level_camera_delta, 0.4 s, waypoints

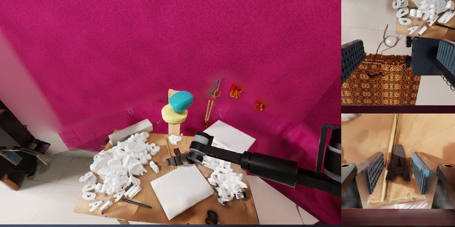R 25 812 488, -19 85 49, 93 0 36, 39. L -425 462 268, 2 100 1, 100 -2 0, 84. Base. Camera 838, 0 68 73, 100 -1 0

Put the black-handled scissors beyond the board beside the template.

R499497493499500500501 L500500500
